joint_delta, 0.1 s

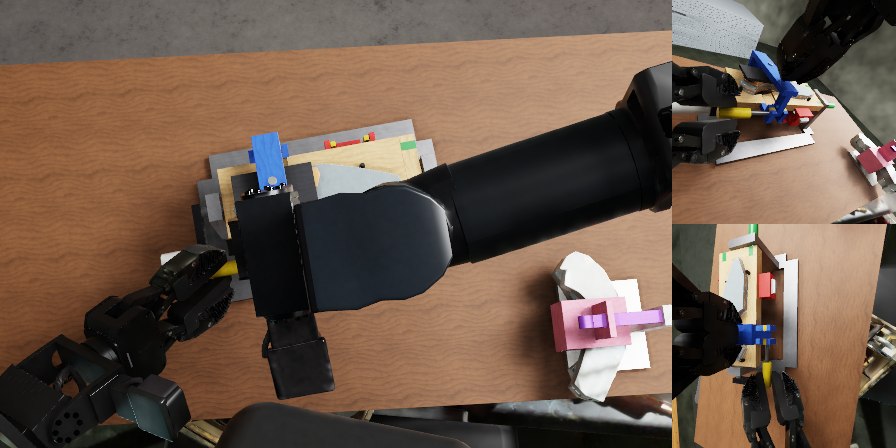R joints 80 -158 -79 -125 16 8 81, 331 49 414, 25 3 -97, -13 99 0, 0. L joints 49 65 5 -146 -16 11 -16, 302 124 345, 56 -64 -52, -73 -9 -67, 15. Camera 163 0 1266, 20 -1 -98, -6 -100 0

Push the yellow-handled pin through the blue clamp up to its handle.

R502500504494504506499500 L501500501500500500500495
